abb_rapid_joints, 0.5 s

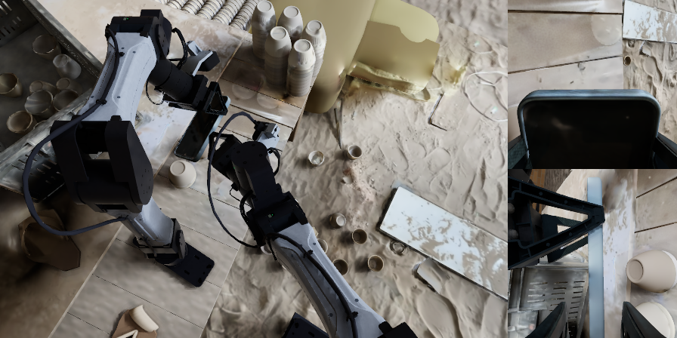R joints 59 93 59 9 -5 69, 241 216 177, 39 82 -42, 12 -50 -86, 37. L joints 32 100 85 -78 33 25, 309 292 147, 25 -48 -84, 5 -86 51, 78. Camera 48 13 785, 28 17 -94, 53 -85 0
T_ROB_R: MoveAbsJ [58.7,93.2,58.8,9.1,-5.2,68.6], vmax, fine, tool0;
T_ROB_R: g_MoveTo 36.6;
T_ROB_L: MoveAbsJ [31.5,99.5,85.3,-78.3,32.9,25.2], vmax, fine, tool0;
T_ROB_L: g_MoveTo 77.6;

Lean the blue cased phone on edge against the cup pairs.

T_ROB_R: MoveAbsJ [59.1,102.2,65.5,10.4,-4.9,67.9], vmax, fine, tool0;
T_ROB_R: g_MoveTo 35.0;
T_ROB_L: g_MoveTo 66.6;
